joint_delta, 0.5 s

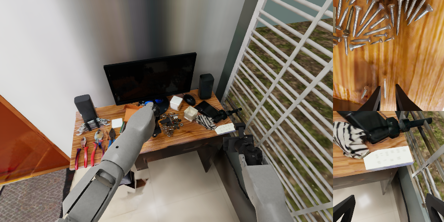R joints 7 -8 0 98 -1 -41 0, 586 -277 91, 77 -5 -63, 3 -99 12, 89. L joints 32 12 -34 -56 -55 38 77, 651 137 16, 0 0 -100, -95 -32 0, 18. Torso joints -170. Base. Camera 161 61 826, 63 0 -77, 0 -100 0

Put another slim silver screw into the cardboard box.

L500498502507501497495501 B500500500
